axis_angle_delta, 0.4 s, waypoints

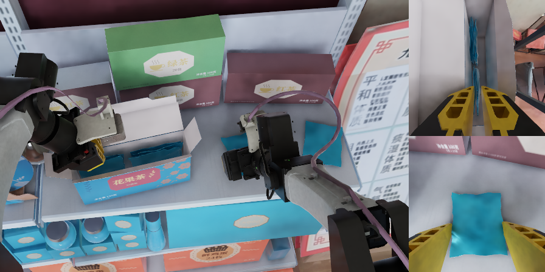R 441 -200 11, 59 10 -80, 17 -98 0, 82. L 417 108 129, 4 -48 -87, -99 -12 2, 11. Camera 15 -4 856, 50 -11 -86, -14 -99 4

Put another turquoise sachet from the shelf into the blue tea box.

right position: -0.8 -0.2 2.1; rotation: 0.91 -0.04 0.42 0.3; gripper: 7.8
left position: -0.5 0.1 2.5; rotation: -0.18 -0.98 0.11 3.5; gripper: 1.0
